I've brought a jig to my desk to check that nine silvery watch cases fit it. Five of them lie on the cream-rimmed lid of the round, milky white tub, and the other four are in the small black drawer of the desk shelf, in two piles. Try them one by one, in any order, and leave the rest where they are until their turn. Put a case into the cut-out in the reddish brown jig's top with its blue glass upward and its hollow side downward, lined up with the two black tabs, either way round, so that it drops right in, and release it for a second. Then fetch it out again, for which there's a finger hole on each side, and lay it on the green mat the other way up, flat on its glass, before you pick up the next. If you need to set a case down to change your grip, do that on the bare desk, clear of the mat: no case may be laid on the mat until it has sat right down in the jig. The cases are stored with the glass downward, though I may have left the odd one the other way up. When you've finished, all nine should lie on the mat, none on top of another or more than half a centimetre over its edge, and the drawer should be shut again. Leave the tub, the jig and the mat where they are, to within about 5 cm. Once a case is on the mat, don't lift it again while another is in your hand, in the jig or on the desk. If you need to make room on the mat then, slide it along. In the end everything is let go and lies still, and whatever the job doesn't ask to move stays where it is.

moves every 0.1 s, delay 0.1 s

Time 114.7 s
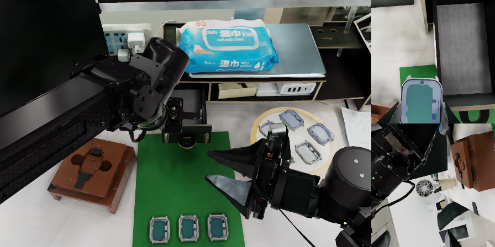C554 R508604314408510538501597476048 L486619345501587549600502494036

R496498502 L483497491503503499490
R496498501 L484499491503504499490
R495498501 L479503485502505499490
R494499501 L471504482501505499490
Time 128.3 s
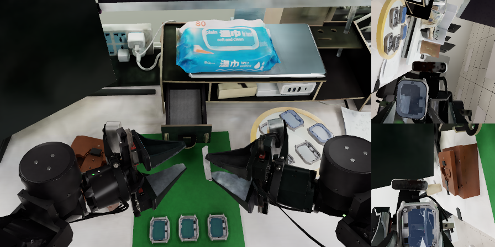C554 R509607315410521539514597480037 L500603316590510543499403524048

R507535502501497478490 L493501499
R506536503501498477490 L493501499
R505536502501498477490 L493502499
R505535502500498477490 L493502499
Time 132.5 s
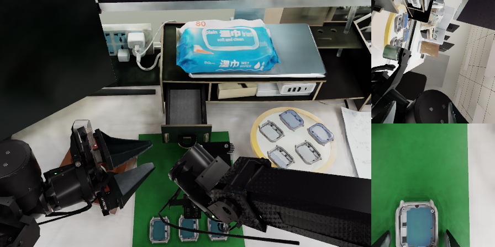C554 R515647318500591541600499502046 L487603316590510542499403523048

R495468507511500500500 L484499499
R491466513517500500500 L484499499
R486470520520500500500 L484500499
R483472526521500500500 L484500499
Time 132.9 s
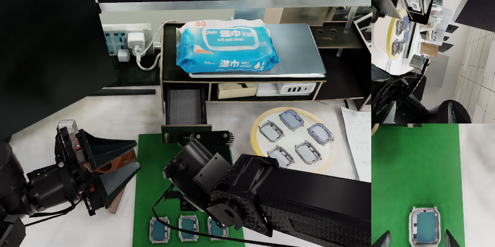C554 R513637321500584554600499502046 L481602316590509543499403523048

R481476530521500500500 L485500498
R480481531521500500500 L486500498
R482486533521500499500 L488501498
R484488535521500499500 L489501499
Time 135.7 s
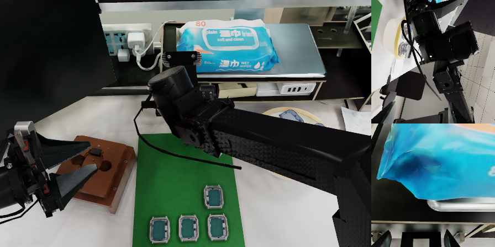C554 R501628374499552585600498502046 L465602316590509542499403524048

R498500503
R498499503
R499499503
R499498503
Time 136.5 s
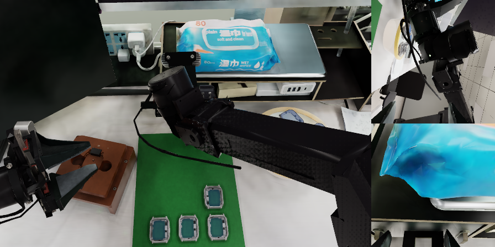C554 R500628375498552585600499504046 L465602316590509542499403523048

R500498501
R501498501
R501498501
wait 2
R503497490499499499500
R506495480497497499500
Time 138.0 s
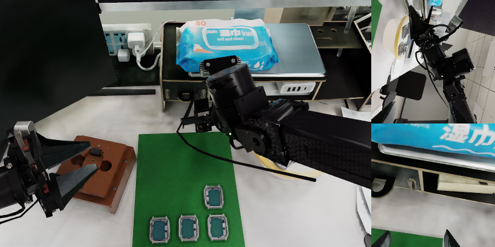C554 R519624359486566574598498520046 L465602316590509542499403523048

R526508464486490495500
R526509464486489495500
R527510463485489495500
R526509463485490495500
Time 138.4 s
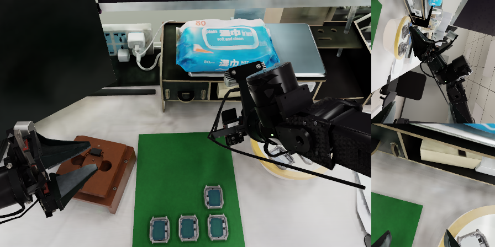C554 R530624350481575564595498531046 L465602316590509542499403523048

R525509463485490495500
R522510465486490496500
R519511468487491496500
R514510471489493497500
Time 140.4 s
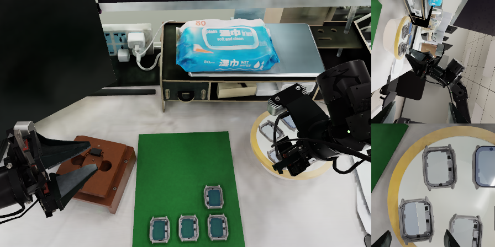C554 R549628333477591536585501552046 L465602316590509542499403523048

R499502496
hold
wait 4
R500504501500496501500
R499507502500493501500
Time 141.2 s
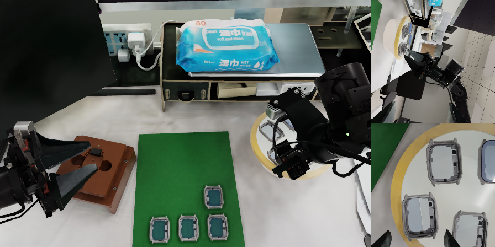C554 R548628331477591534585501553046 L465602316590509542499403523048

R498508503500492500500
R499508503500495500500
R500506502
R500506502
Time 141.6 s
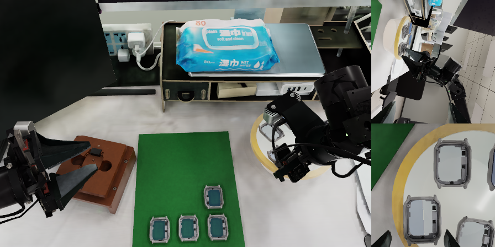C554 R548630331475591532581502559046 L465602316590509542499403523048

R499507502
R499508502
R499507502
R500505502
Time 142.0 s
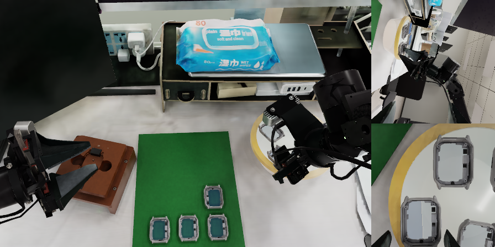C554 R548633331474591532581502559046 L465602316590509542499403523048

R500503502
R499502502
R499502501
R500502501
hold
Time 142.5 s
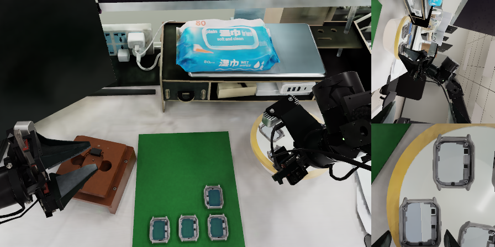C554 R548633332474591532581502559046 L465602316590509542499403523048

hold
hold
hold
R500500500500500500483
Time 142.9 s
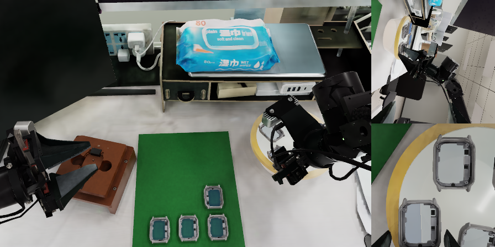C554 R548634332474591532580502559046 L465602316590509542499403523048

R500500500500500500483
R500500500500500500491
R500500500500500500493
R500500500500500500493
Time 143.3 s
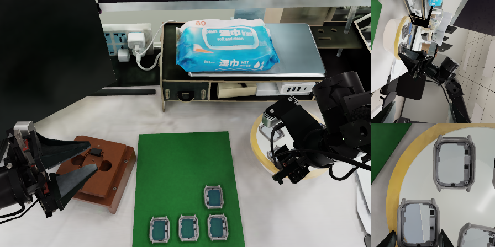C554 R548634332474591532580502559037 L465602316590509542499403523048

R500500500500500500493
R498491499498501503490 L510500499
R495482498497503507490 L520500499
R485475493496505511490 L522500501
R477472487495506513490 L519500503
R475473486494506513490 L516501503
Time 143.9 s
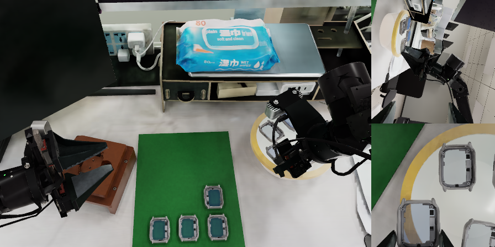C554 R545628331467590530582512556036 L472602315591509541499403523048

R473475485494506513490 L517502502
R472476484493507513490 L518502502
R473478485494506513490 L516502503
R472478486493507515490 L518502503
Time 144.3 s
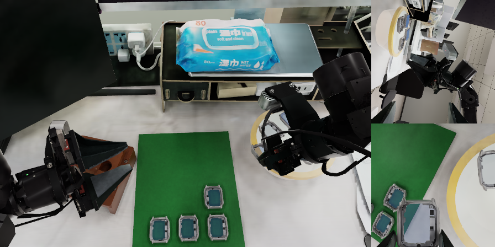C554 R535619325456586525583528549036 L479602315591509541499403523048

R469478485492508517490 L522501503
R479484490495506512490 L514499503
R481486493495506513490 L512499504
R479487492494508515490 L515499504
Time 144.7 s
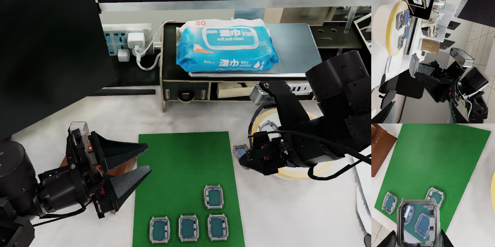C554 R526613320444580522580546539036 L486602315591510541500403524048

R476485491493509519490 L517500503
R476484492493509520490 L514500504
R480486495492509520490 L512500504
R482487496492509520490 L510499503
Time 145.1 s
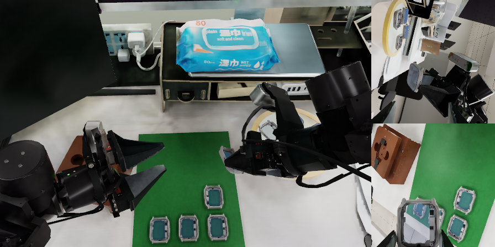C554 R519610317431569522572565525036 L493603316591510541500403524048

R484488497493508520490 L509499503
R485487498493508520490 L509499503
R487488499493508521490 L508500502
R488488499493509521490 L507499502
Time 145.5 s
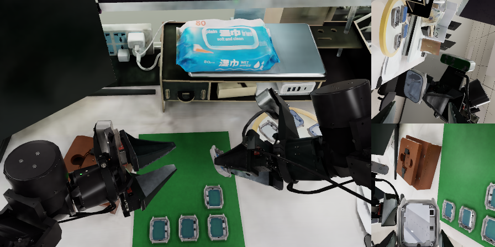C554 R514608315419554523557582509036 L497603316591510541500403524048

R488488499493509520490 L507499503
R488487500494508520490 L507499503
R489487501494508521490 L507500503
R490487501494508521490 L507500503
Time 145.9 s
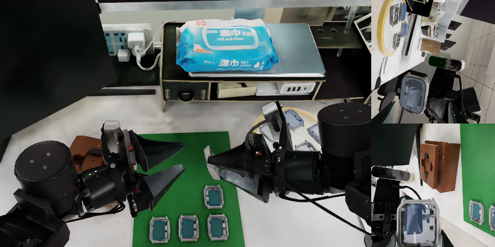C554 R510607314411537528537593493036 L500603316591510541500403524048

R493488502497505514490 L504499503
R493490502496506513490 L504499503
R492492502495508516490 L506499503
R494494502496506512490 L505500503
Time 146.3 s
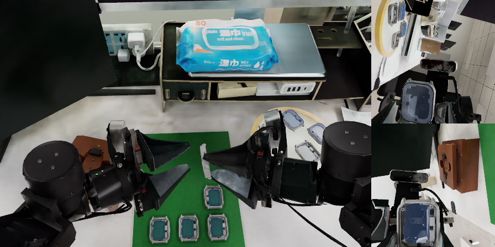C554 R508605314408523533518597483036 L502603316591510541500403524048

R495491504498505511490 L501499503
R494492504497505511490 L499499503
R495495503497505509490 L499499503
R497493503500504506490 L499499503
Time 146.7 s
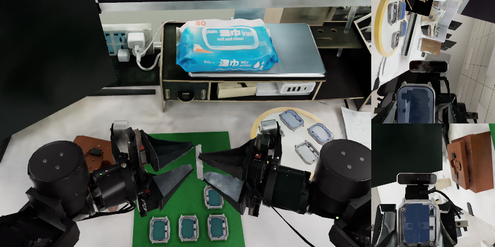C554 R505604314408514537505597477036 L503603316591510541500403524048

R499494502501502503490 L499499503
R500496502 L500499502
R500497501
R500497502
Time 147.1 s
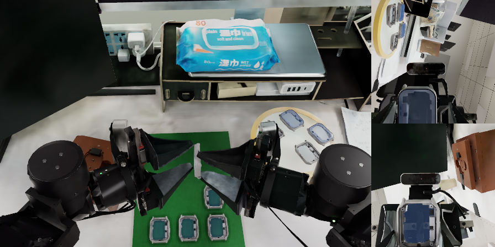C554 R505603314408511538502597476036 L503602316590510542500403523048

R500497501
R500498501
hold
hold
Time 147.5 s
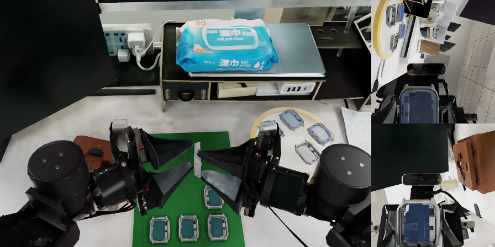C554 R505603314408510539501597476036 L503602316590510542500403523048

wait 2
R497498500
R494497499
R494498499
R497501499
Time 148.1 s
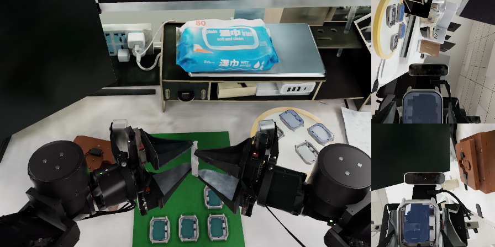C554 R503602314408509539500597477036 L503602316590510542500403523048

hold
L500500500500500499480
L500500500500500499480
L500501500500500500489
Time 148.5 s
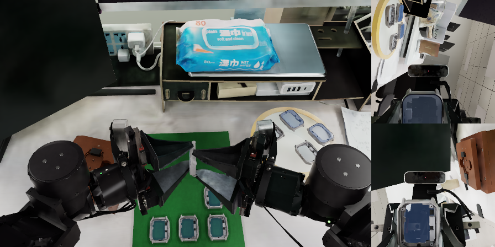C554 R503602314408510539500597477036 L503602317590509542499403523038

L499501499499500500492
L499502499499500500492
L500502499500500500492
L500501500
hold
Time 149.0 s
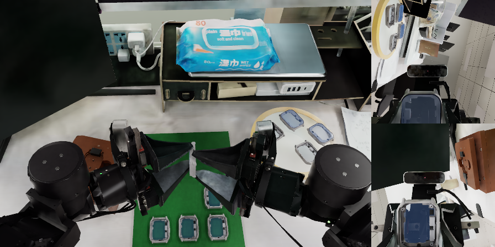C554 R503602314408510539501597477036 L503602317590509543499403523037

hold
hold
R502500501500500500514
R503500501500500500513
R502500500500500500509 L492501500501501503490
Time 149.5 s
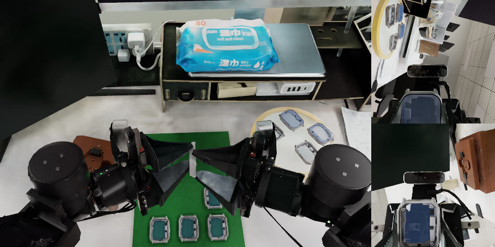C554 R503602314409510539501597477044 L503602317590509543499403523037

L484501501501502505490
L474507505502503510490
L470512508503505514490
L474512507503505513490
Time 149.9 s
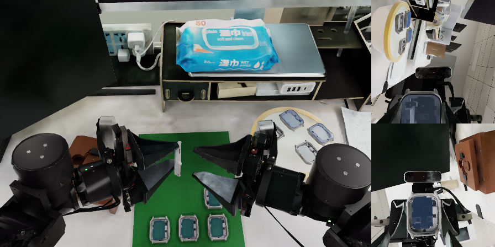C554 R503602314409510539501597477048 L495604318590516541508403522037

L475514506503505513490
L473516507504506514490
L474515508504505513490
L475518507503506515490
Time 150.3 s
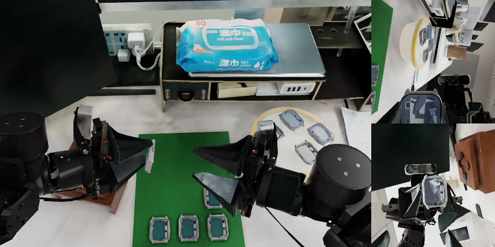C554 R503602314409510539501597476048 L484609322587530539525405517037

L473520508504507518490
L473519508504507520490
L475519506504507520490
L478517505504506520490
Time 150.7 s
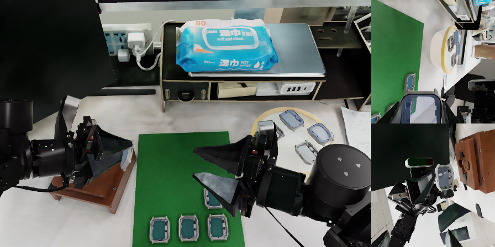C554 R503602314409510539501597476048 L474615326581548535547412510037

L479516505504506521490
L483513504505506521490
L484512503505506521490
L487510502504506521490
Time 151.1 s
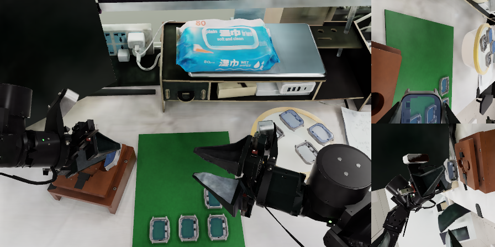C554 R503602314409510539501597476048 L467620329568565533569427501037

L490509501504506520490
L490508500504505520490
L489508501504505521490
L490506501504505521490
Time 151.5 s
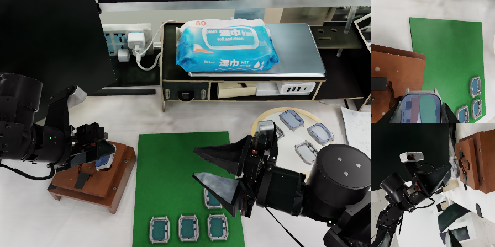C554 R503602314409510539501597476048 L464623330552579533585448492037

L491506500504505521490
L490506500504505521490
L490505501504505521490
L490505501504504521490
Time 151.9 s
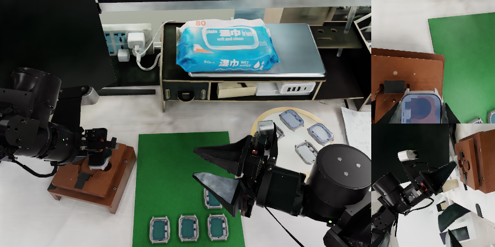C554 R503602314409510539501597477048 L461625331532588535595473483037

L490505501504504521490
L490504500503503517490
L491504500502503514490
L491503500501501508490
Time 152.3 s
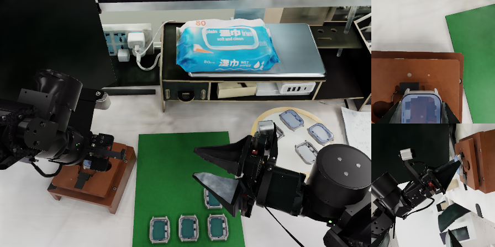C554 R503602314409510539501597477048 L459627332513592538597496477037

L491504500500500503490
L492503500
L495501500
hold
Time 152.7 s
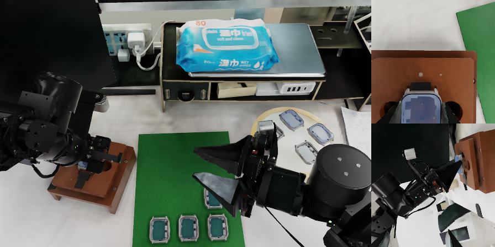C554 R503602314409510539501597477048 L456628332509592538597501476037

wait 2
L500500498
L500501497
L500501497
hold
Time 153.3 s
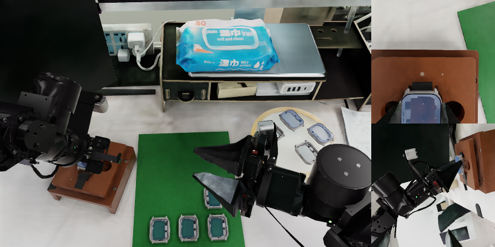C554 R503602314409510539501597477048 L456629332509592538597501476037

hold
hold
hold
hold
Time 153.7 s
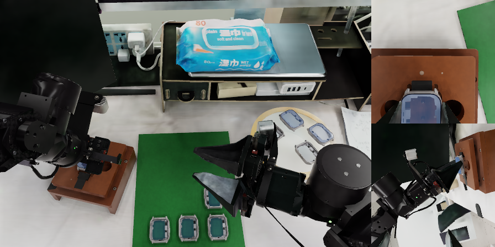C554 R503602314409510539501597477048 L456628331509592538597501476037

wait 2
L500501500
L500503501
L500505501
L500506501
L500506502
L500504502
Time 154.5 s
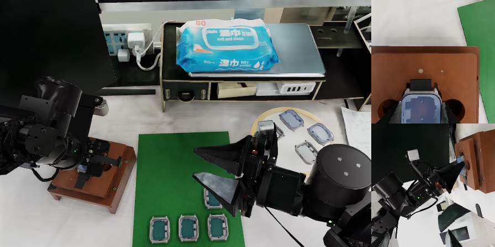C554 R504602314409510539501597477048 L456630331509592538597501476037

L500503502
L500502502
L500502502
L500502502
L500502502
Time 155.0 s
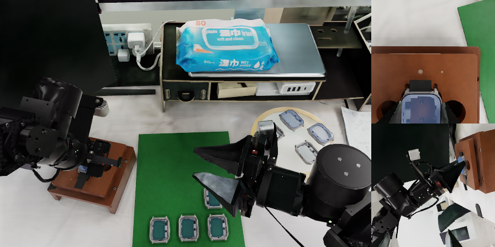C554 R503602314409510539501597477048 L456630331509592538597501476037

hold
hold
hold
L500500501500500500514
L500500501500500500513
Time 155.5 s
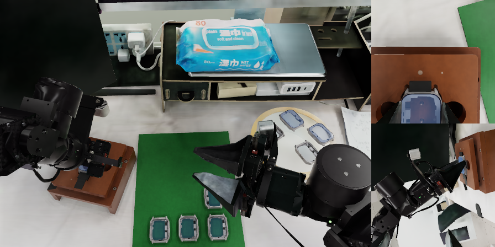C554 R503602314409510539501597477048 L456631331509592538597501476038

L500499500500500500509
L500498500
hold
hold
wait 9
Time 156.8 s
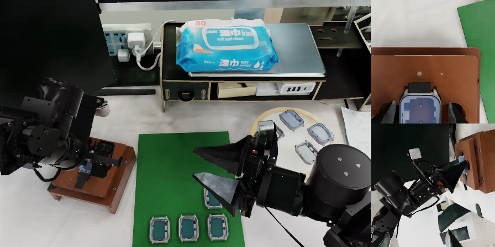C554 R503602314409510539501597477048 L456631331509592537597500476048

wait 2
L500500500500500500480
L500500500500500500480
L500500500500500500489
L500500500500500500492
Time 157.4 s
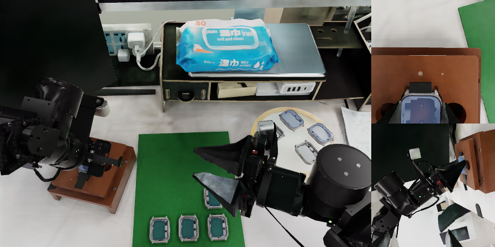C554 R504602314409510539501597477049 L456631331509592538597501476037

L500500500500500500492
L500500500500500500492
L502491499499500497490
L504481498498499494490
L521471490497497486490
L535468481495496481490
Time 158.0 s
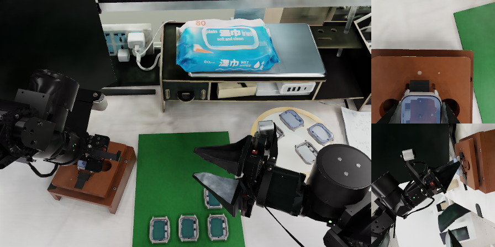C554 R504602314409510539501597477049 L457626331513592537597496477037

L540473478494496481490
L537479481494496483490
L532484484494496485490
L532483484494496482490
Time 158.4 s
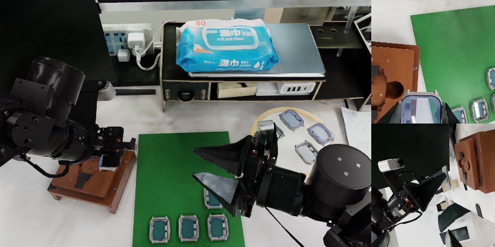C554 R504602314409510539501597477049 L470615325530589534595474483037

L534482484494495480490
L524489490496496486490
L523492491495496485490
L525491490495496482490
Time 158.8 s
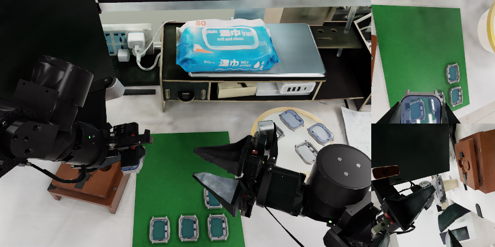C554 R504602314409510539501597477049 L480610321546583533589455491037

L528489490495496478490
L526489492495495477490
L522490494494495477490
L521490495494495477490
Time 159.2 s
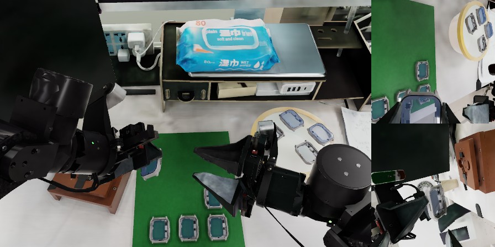C554 R504602314409510539501597477049 L488607318563571532575434500037

L518491497495496476490
L516492498495496476490
L515491498495496477490
L514490498496495477490
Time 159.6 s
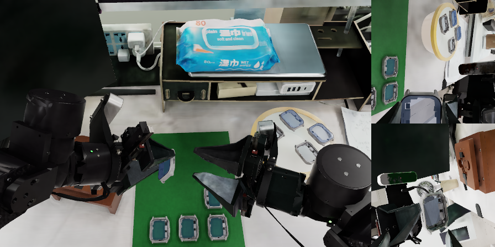C554 R504602314409510539501597477049 L494606316578554533553416510037

L513490498496495477490
L513490499496496477490
L510491499498498484490
L509493499498498486490
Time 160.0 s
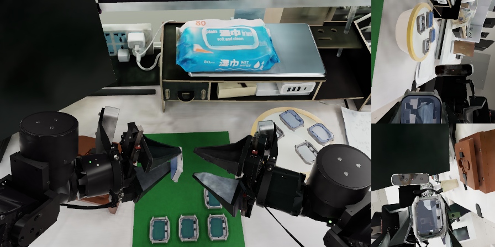C554 R504602314409510539501597477049 L497604316586534538529406518037

L509495498497498485490
L509496499497498486490
L509495500498498486490
L509495500498497486490
